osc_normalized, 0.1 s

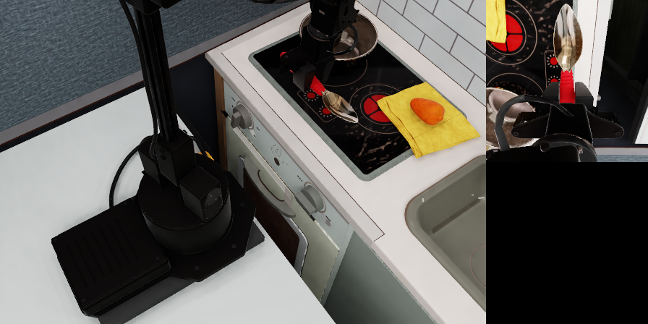R 236 75 64, -1 1 -100, -100 -4 1, 17. Camera -103 -287 570, 30 48 -83, 84 -54 0

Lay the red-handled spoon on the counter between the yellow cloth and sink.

[0.013, -0.048, -0.005, 0.001, 0.000, 0.103, 0.87]
